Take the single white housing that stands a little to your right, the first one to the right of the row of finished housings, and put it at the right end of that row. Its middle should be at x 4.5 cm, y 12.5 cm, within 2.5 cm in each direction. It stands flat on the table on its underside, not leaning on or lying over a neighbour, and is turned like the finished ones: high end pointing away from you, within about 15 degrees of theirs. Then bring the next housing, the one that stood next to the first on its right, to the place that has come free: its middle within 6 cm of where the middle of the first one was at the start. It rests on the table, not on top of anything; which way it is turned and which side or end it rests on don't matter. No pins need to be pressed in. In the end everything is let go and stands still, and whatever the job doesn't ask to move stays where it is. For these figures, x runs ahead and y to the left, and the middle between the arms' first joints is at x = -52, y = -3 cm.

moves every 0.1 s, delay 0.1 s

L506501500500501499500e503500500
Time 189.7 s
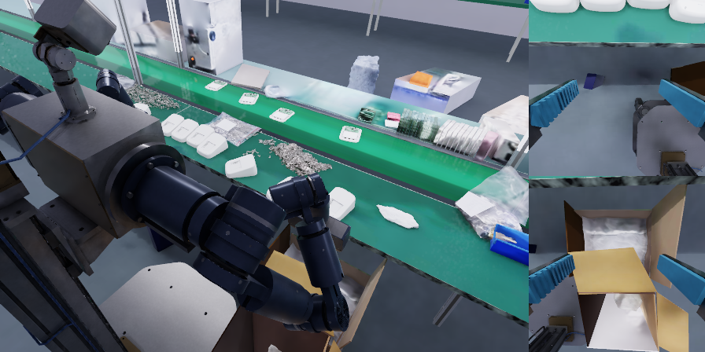C540 R543687394514596526583503444092e541666333 L381688530518595523583498444092e330667493

L520502502500504498500e509499501
L540505502499508497500e519498502
L558506500499511495500e527497501
L573505497500514493500e534496500
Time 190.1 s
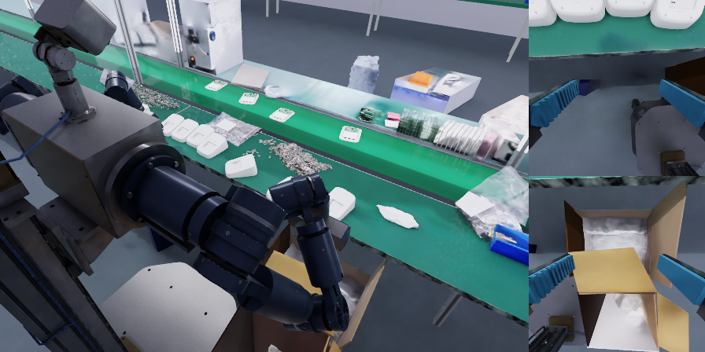C540 R543687394514596526583503444092e541666333 L394690531524595520577494436092e336667493

L585503494501516492500e539493500
L592501490503518492500e543489499
L594497485505519492500e545486498
L592494481505519492500e545483497
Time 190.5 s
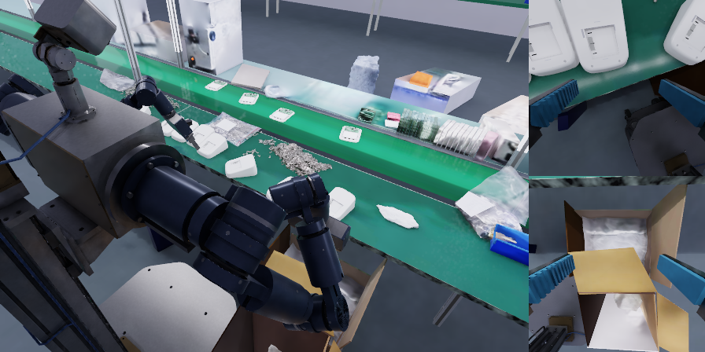C540 R543687394514596526583503444092e541666333 L432692527539591514556489418092e353663493

L587491478507519493500e543480496
L579489476508518493500e539480494
L568488477508515494500e533481494
L554489480507512495500e527482495
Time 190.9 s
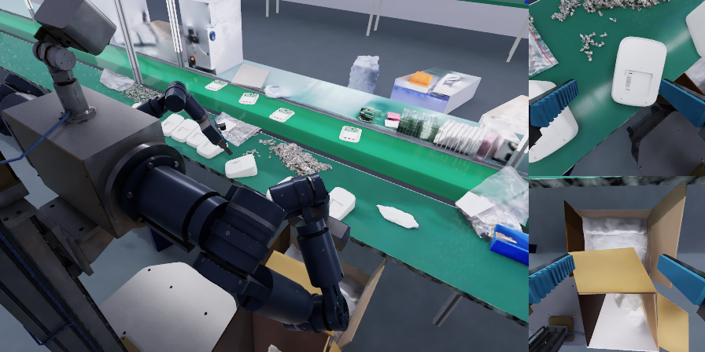C540 R543687394514596526583503444092e541666333 L469689517552585510529494404092e371656491

L538491484505509496500e519487495
L521494492503505498500e511492497
L507497498e504497500
hold
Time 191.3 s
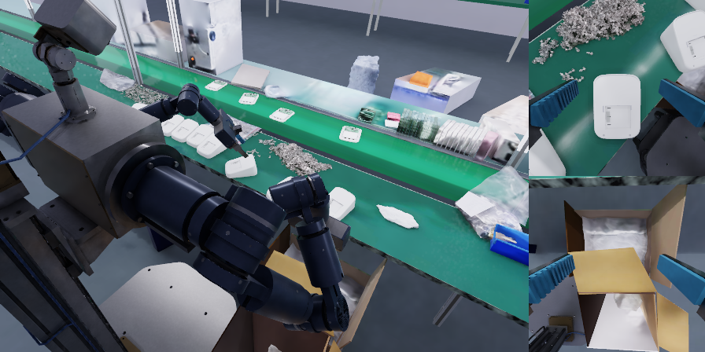C540 R543687394514596526583503444092e541666333 L484686511557582509517499401092e379651489

L499500502
L499500502
L498500502
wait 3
L504503501e502498499
L514510503e508494498
L522518506e513489496
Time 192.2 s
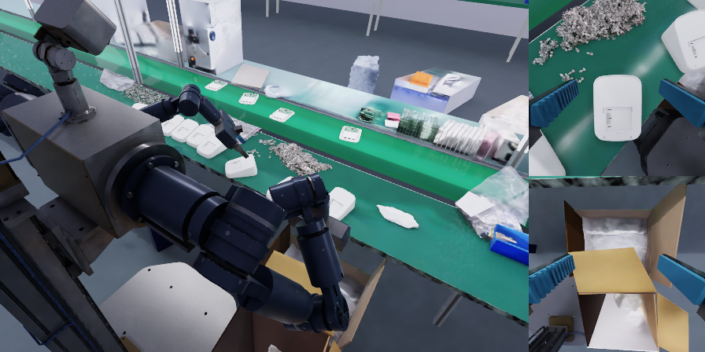C540 R543687394514596526583503444092e541666333 L485688512556582509517499401092e380650489

L525521506e515487495
L521520504e513488496
L513513502e508492497
L505504501e503497499
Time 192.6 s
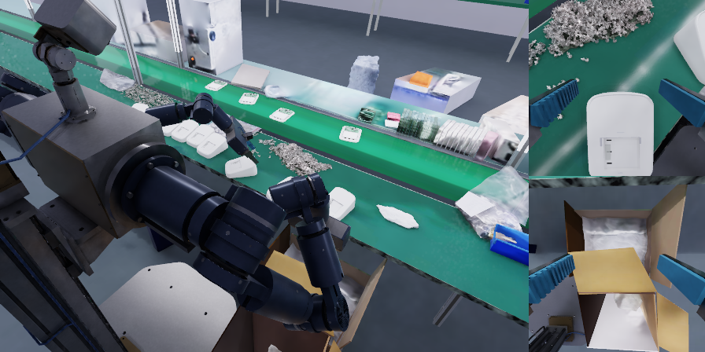C540 R543687394514596526583503444092e541666333 L494696514556582510517500401092e385645487

hold
hold
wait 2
L501505499
L502510497
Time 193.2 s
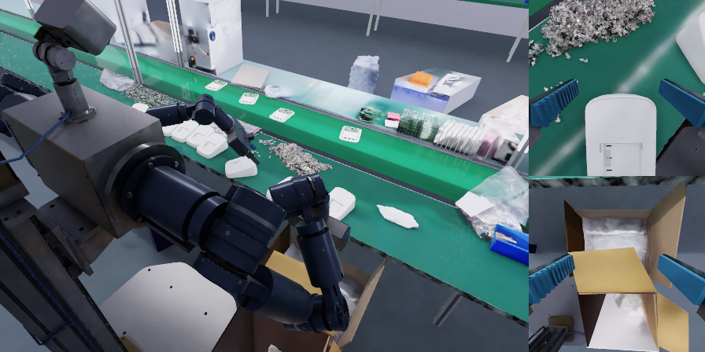C540 R543687394514596526583503444092e541666333 L495697514557582510517500401092e386644487

L502512498
L501512499
L500508499
L497507500e494503506
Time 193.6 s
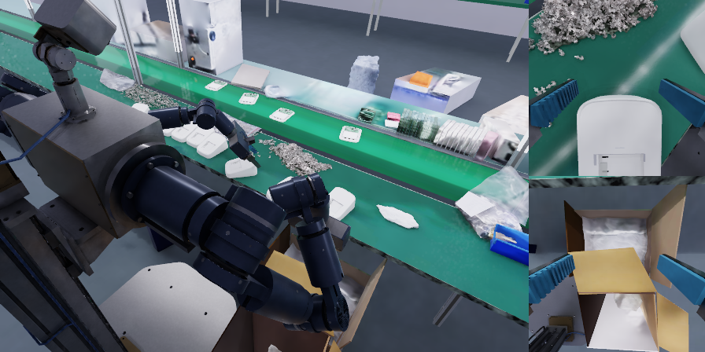C540 R543687394514596526583503444092e541666333 L496701514557582509517500401092e386645486

L494507500e491504508
L495505501
L495503500
L493502499
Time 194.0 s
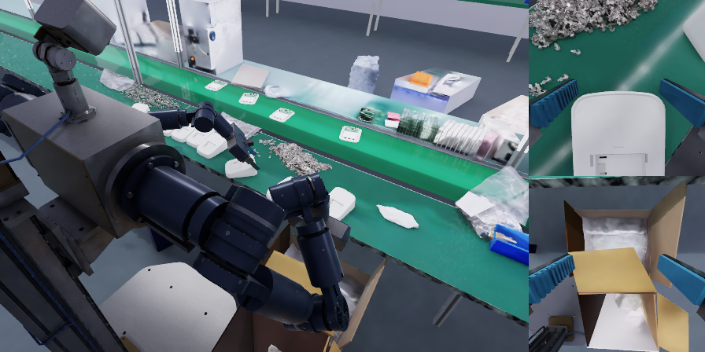C540 R543687394514596526583503444092e541666333 L495703513557581509516500401092e384646487

L495502499
L496501499
L495501499
L497501500500499500477
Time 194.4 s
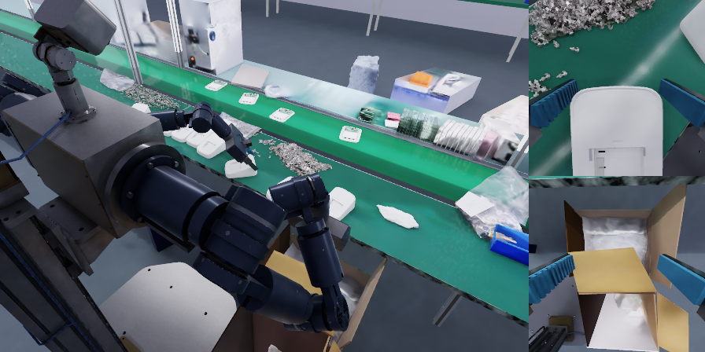C540 R543687394514596526583503444092e541666333 L493703512558581509516499401092e382648488

L499501500500499500477
L500500500500500500481
L500500500500500500482
L500500500500500500482
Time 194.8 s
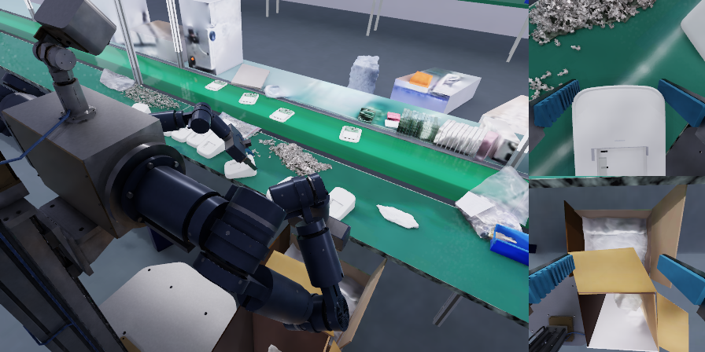C540 R543687394514596526583503444092e541666333 L493703513558581510517500401088e381649488

L500496500
L500492500
L500489500
L500487500e500493508
L500488500e500493508
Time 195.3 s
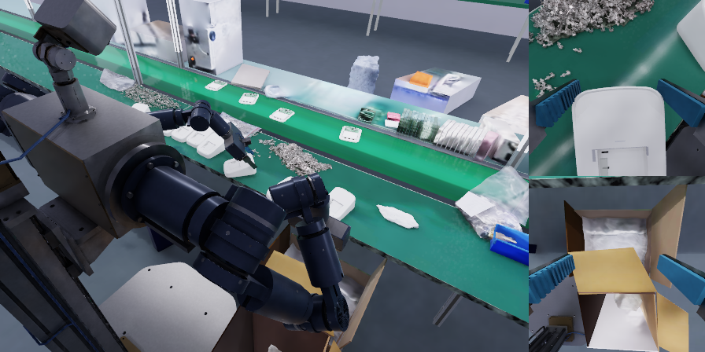C540 R543687394514596526583503444092e541666333 L492700512557581509517499401086e381648488

L500494501
hold
hold
hold
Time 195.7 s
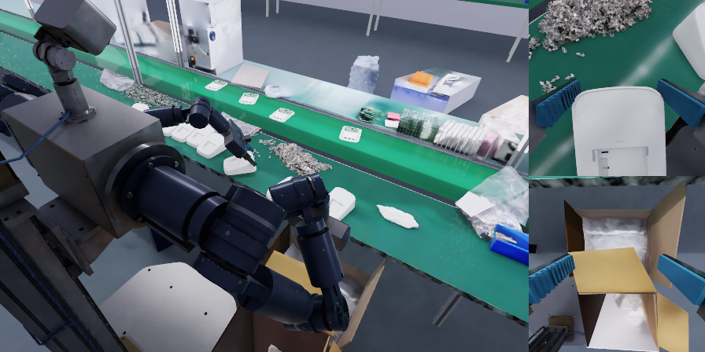C540 R543687394514596526583503444092e541666333 L492698512557581509517499401086e381647490

L498501502500498501490e500501499
L492503510500492501490e498503498
L485505520499486502490e496507497
L479506527499481502490e495509496
L475505532500477501490e494511495
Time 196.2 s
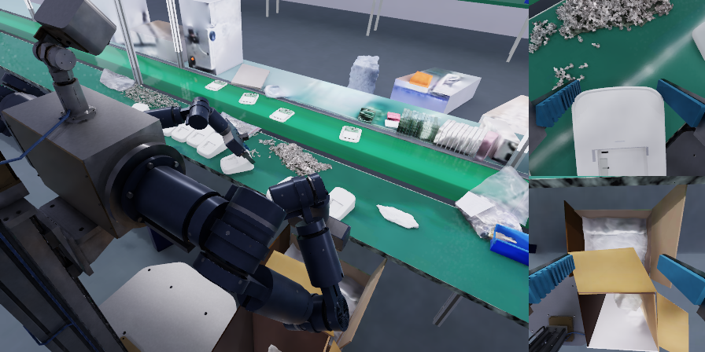C540 R543687394514596526583503444092e541666333 L488699519553583518532499405086e380649489

L472504533501475501490e494511494
L471502532501475500490e494511495
L473501528502478499490e494510495
L477500522502482499490e494508496
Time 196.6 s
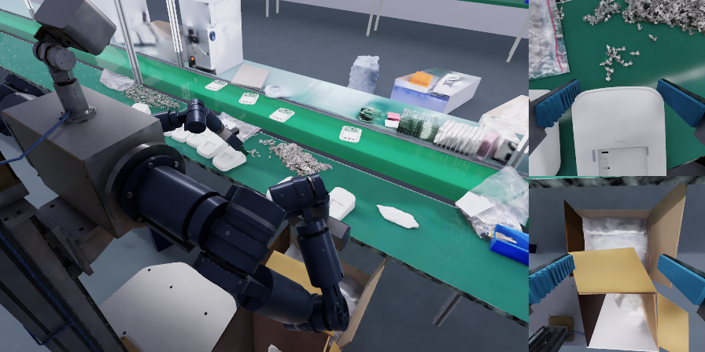C540 R543687394514596526583503444092e541666333 L476700532543583536565500424086e378653487

L486500513501490499490e497505498
L495500505500497500490e498502499
hold
hold
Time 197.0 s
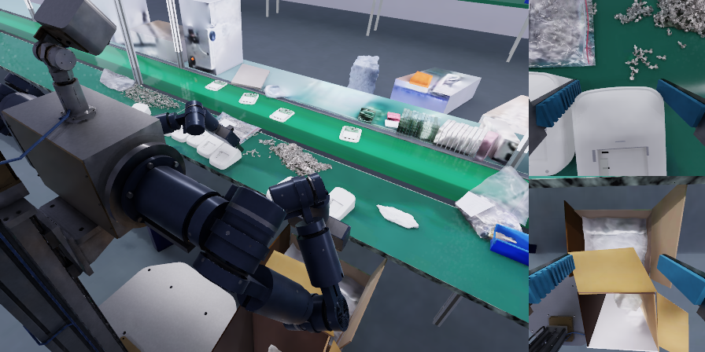C540 R543687394514596526583503444092e541666333 L470701537538582543575500433086e377655486

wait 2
L500504500
L500508500
L500507500
L500506500
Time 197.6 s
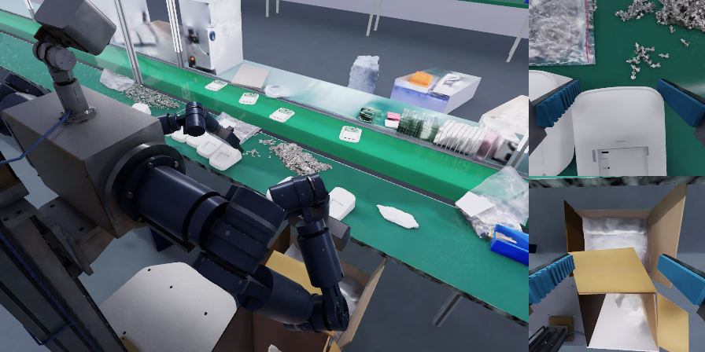C540 R543687394514596526583503444092e541666333 L471702537538582543575500433086e376655486

L500504500
L500502500
L500501500500500500514
L499501500500500500507
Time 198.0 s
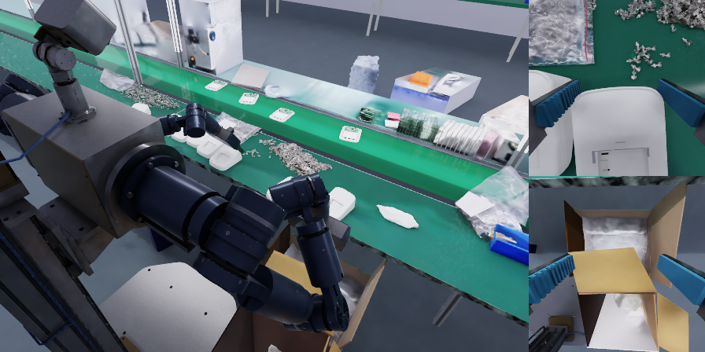C540 R543687394514596526583503444092e541666333 L471703538538582543575500433088e376656486

hold
hold
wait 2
L500495500
L500490500
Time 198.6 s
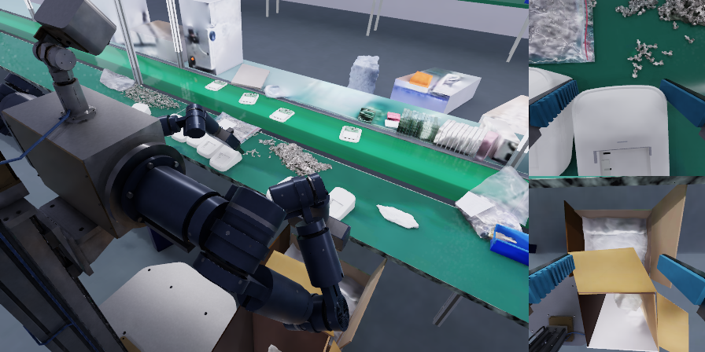C540 R543687394514596526583503444092e541666333 L470704537538582543575500433092e376656486

L500488500
L500487500
L500486500
L501486500
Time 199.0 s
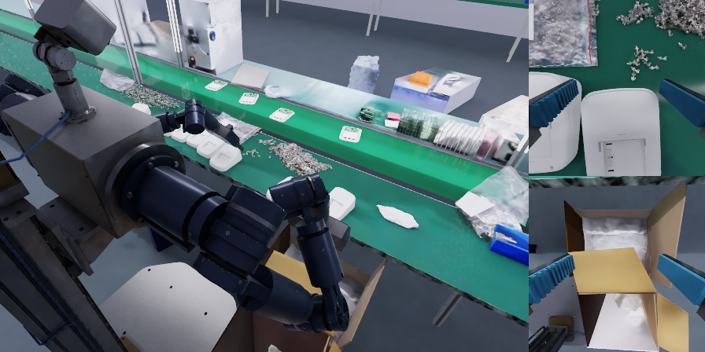C540 R543687394514596526583503444092e541666333 L470699538538582543575500434092e377655486

L496488501
L492489502
L490490502
L490491502
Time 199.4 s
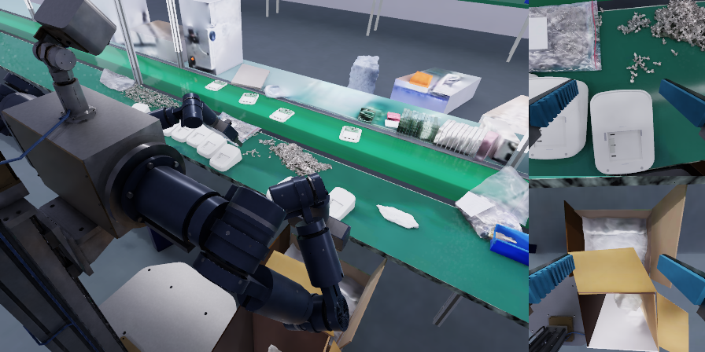C540 R543687394514596526583503444092e541666333 L468692538539582543575500434092e376654488

L491491502
L491490502
L490490502
L493494502
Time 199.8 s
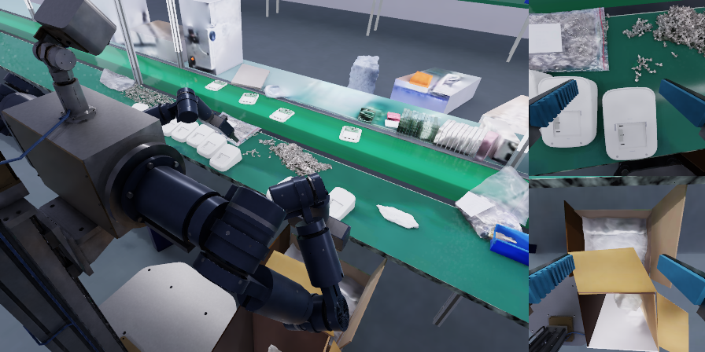C540 R543687394514596526583503444092e541666333 L465688539539582543575500434092e375654489

L497498501
hold
hold
hold
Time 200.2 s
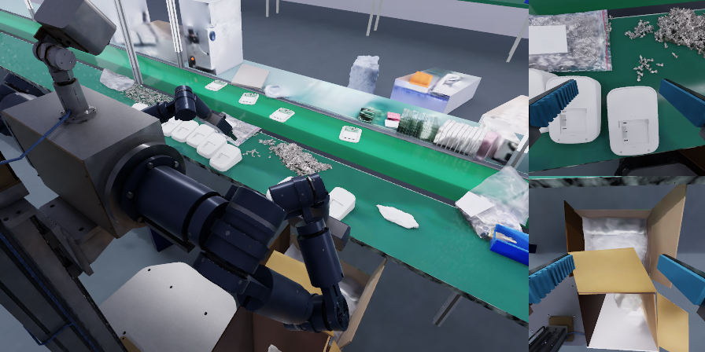C540 R543687394514596526583503444092e541666333 L463687539539582543575500434092e374655489

R499501504e500500503
R498504515500503501500e499500510
R496508528501506502500e498500520
R494511541501508501500e496500528
R492513552501509500500e494497537
